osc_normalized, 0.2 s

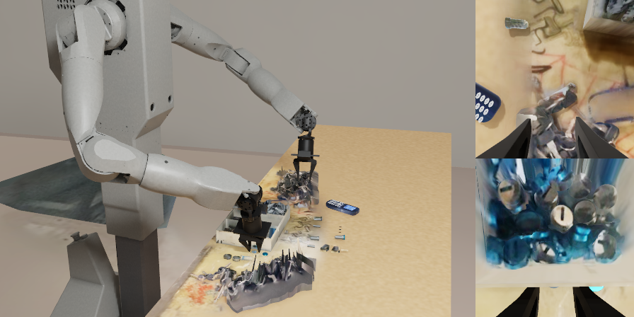R 536 -157 17, -2 29 -96, 100 6 0, 29. L 583 239 109, 7 -32 -95, -98 -22 0, 38. Base. Camera 1058 -1595 874, -35 87 -34, 93 37 0

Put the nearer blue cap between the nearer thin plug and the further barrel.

[0.001, 0.008, -0.018, -0.003, 0.003, -0.002, 0.83, 0.000, 0.000, 0.000, 0.000, 0.000, 0.000, 0.14, 0.000, 0.000, 0.000]
